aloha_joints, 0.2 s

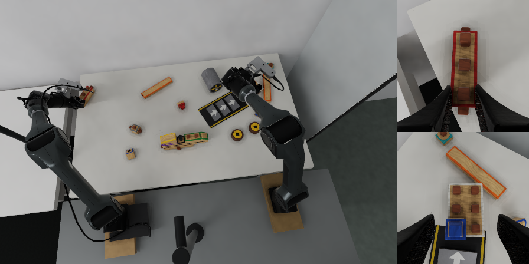R joints 20 120 -94 -32 68 88, 467 -259 103, 27 -43 -86, -84 -54 0, 81. L joints 28 136 -107 -36 50 75, 508 509 33, 46 -20 -86, -42 -91 -1, 32. Camera -46 -5 908, 37 -2 -93, -9 -100 -2
[0.490, 2.369, -1.871, -0.625, 0.876, 1.302, 0.34, 0.347, 2.094, -1.634, -0.566, 1.185, 1.536, 0.86]

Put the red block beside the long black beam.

[0.467, 2.326, -1.888, -0.595, 0.934, 1.265, 0.00, 0.347, 2.094, -1.634, -0.566, 1.185, 1.536, 0.86]
